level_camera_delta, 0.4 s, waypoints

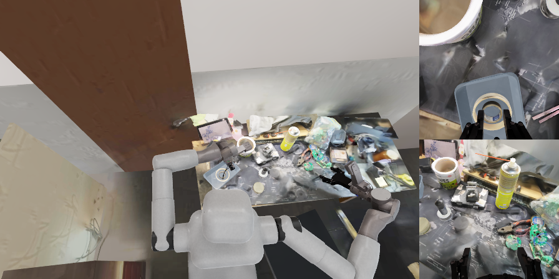R 572 1088 400, -42 60 68, 84 -2 54, 70. L 90 1244 505, 12 99 7, 50 0 -86, 29. Camera 1344, -2 87 48, 100 2 0

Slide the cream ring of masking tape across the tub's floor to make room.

L505545500501499499499
